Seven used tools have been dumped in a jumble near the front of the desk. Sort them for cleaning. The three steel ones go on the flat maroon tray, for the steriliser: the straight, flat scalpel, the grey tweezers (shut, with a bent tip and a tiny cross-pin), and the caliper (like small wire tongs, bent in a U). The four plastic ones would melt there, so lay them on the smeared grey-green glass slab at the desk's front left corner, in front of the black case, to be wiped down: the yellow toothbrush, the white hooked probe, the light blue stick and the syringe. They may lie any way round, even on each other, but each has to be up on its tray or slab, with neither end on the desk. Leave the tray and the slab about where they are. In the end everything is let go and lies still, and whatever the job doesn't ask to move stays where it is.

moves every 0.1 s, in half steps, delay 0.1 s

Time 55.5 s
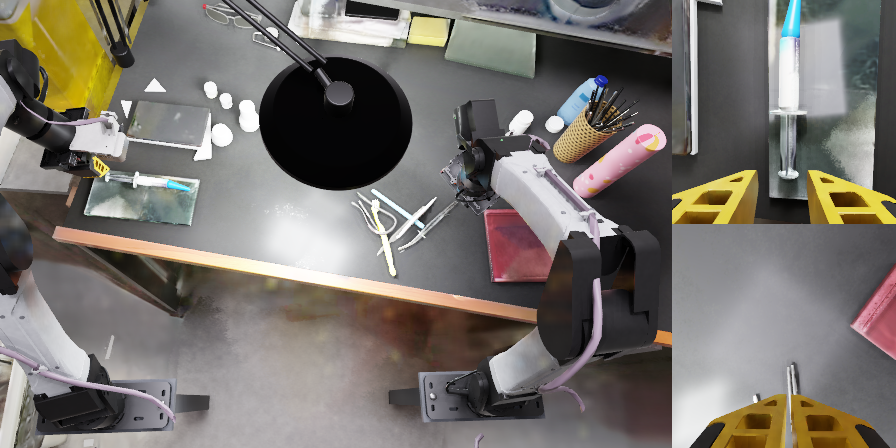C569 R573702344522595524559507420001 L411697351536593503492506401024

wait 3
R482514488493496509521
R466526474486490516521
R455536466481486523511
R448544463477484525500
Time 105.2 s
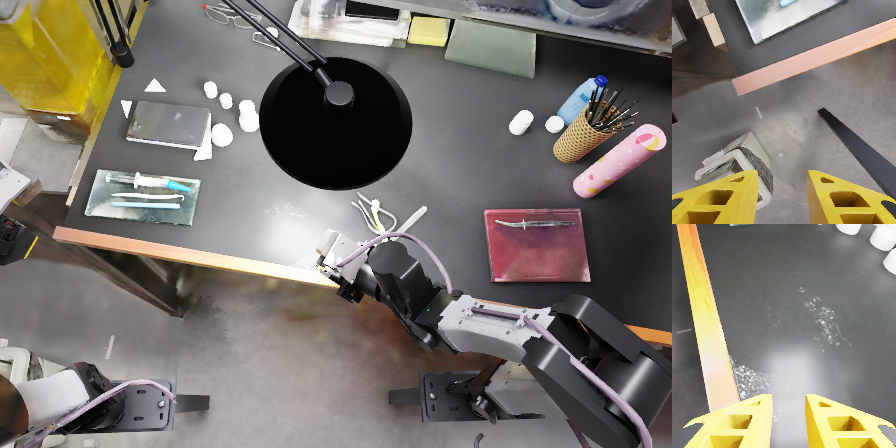C569 R510703313434553553552481583016 L393679310513597522587499452024

R552464513498506512500
R554468523495508509500
R548468528497506508500
R542468541493504505540
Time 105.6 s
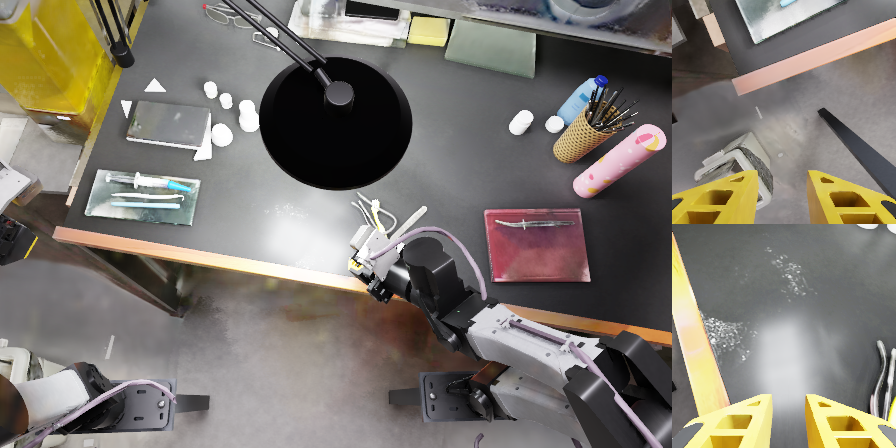C569 R521704313439558554559487580016 L393679310513597522587499452024

R541474551488504502540
R522460559494502503528
R503446582499500506511
R498452587497500505505
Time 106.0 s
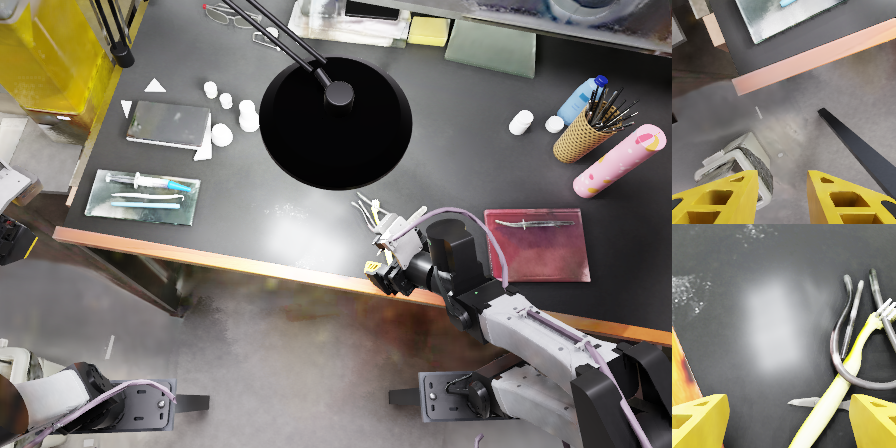C569 R532708317447570547565498576065 L393679310513597522587499452024

R496458587496500503500
R490454574503498506500
R487460564505496505500
R486468558505496505500
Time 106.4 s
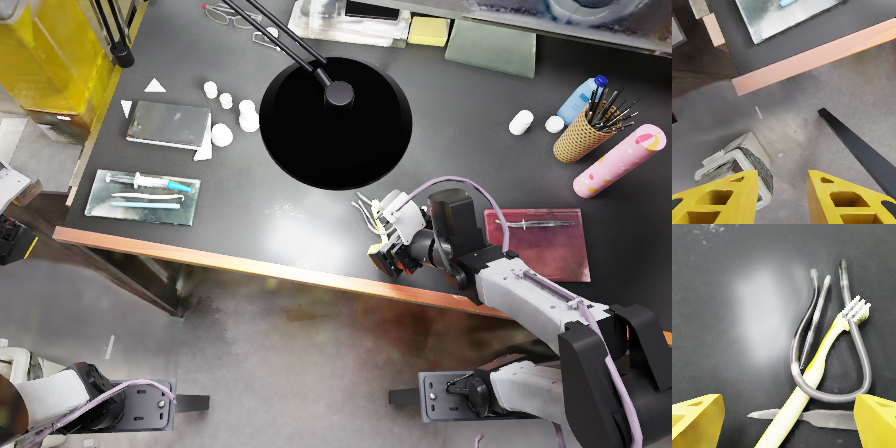C569 R534710323451577541568504573065 L393679310513597522587499452024

R488472556505496503500
R487470554507496505500
R485468555509496505500
R485468553511496505500
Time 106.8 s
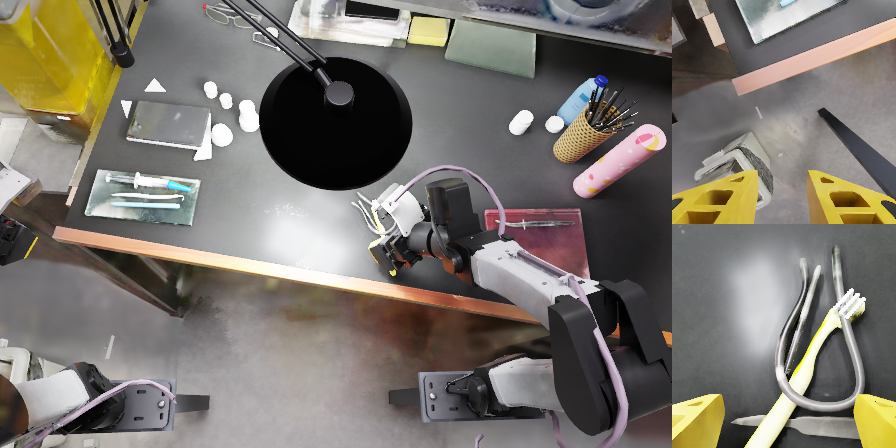C569 R535712326453581536569508572065 L393679310513597522587499452024

R485470553509498505500
R487470552509498505500
R489468552511498505500
R489464550515498506500
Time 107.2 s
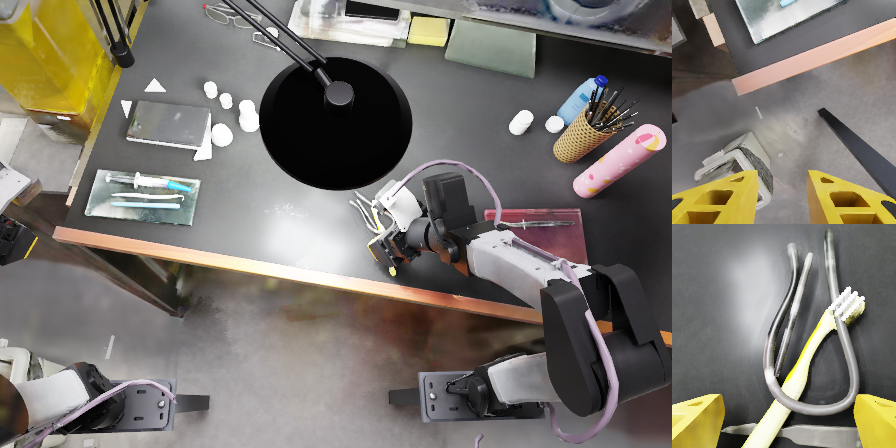C569 R535714327454583532569510572065 L393679310513597522587499452024

R486460546515498508500
R486460546517496508500
R486460546517496508500
R486460544517496508500
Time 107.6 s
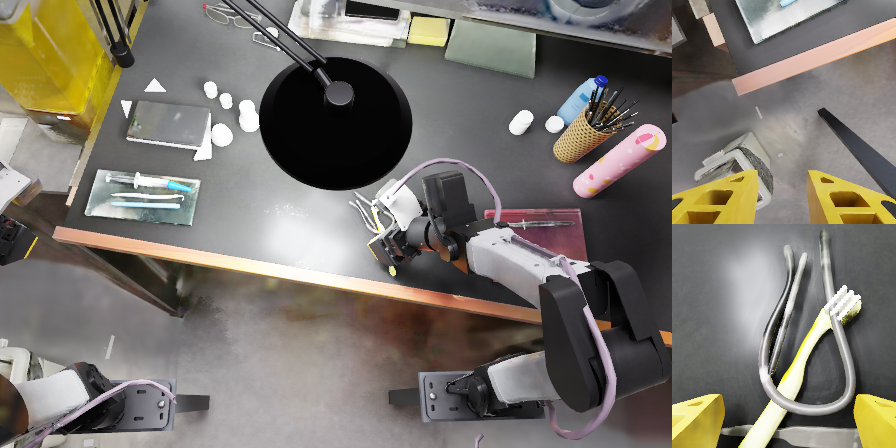C569 R535714328454583533569510572065 L393679310513597522587499452024

R485464536513496506500
R489476524509498505500
R494488513505498503500
R497496505
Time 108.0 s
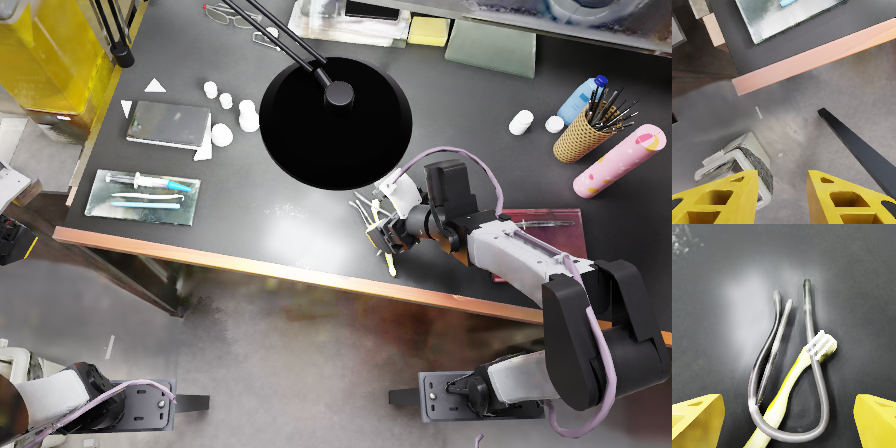C569 R534710333452579537568508573065 L393679310513597522587499452024

hold
hold
hold
hold
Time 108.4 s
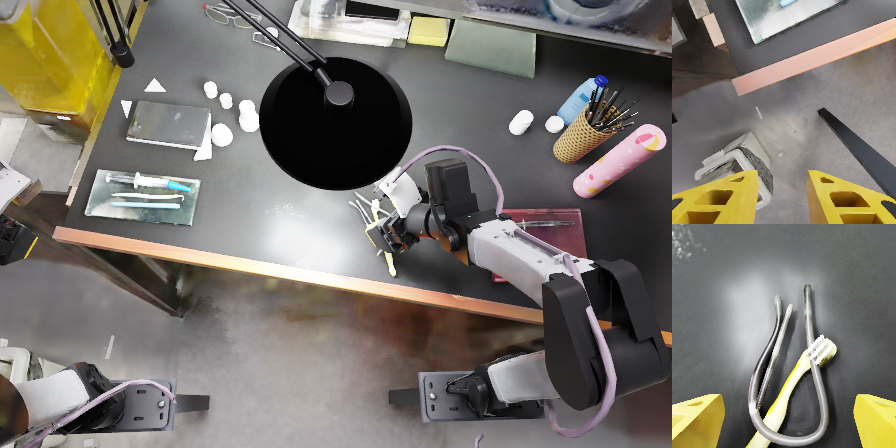C569 R534710333451579537568508573065 L393679310513597522587499452024

hold
R500504500500496498500
R498506502500492498500
R498514500498492498500
R497522496495494497500
R499528492494498497500
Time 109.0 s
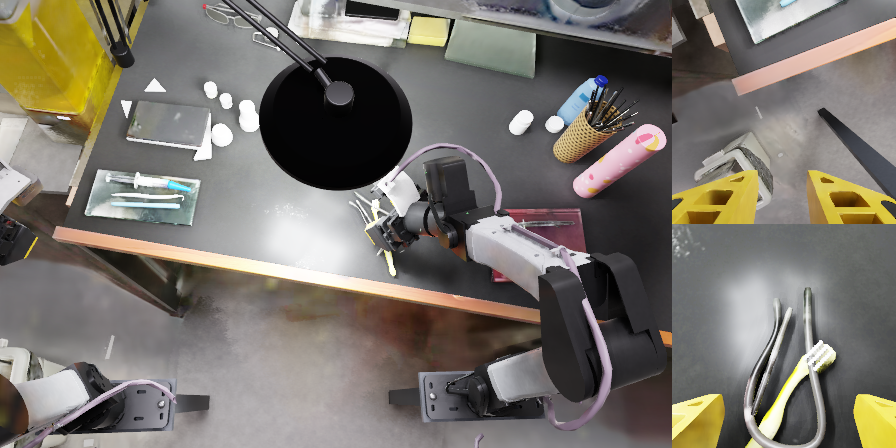C569 R533711334451580535566508575065 L393679310513597522587499452024

R499528494494498497500
R497526496494498497500
R497528494493500495500
R497518496
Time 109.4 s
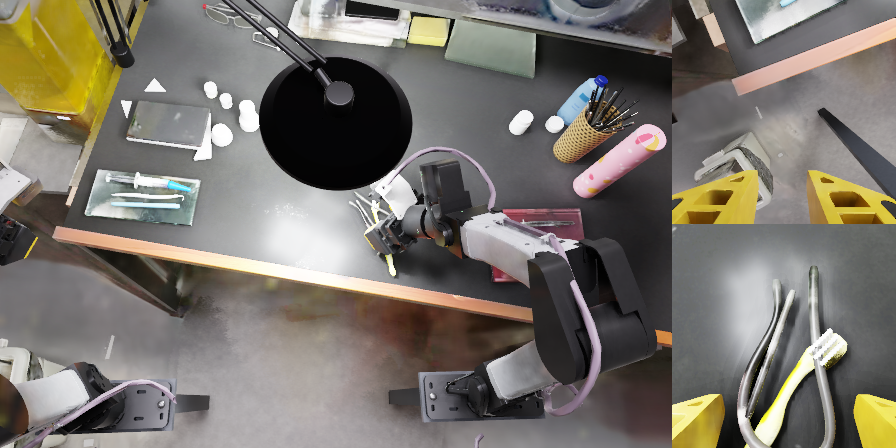C569 R533715333452582531565510575065 L393679310513597522587499452024

R498512498
R500508498
R499508496
R499508494
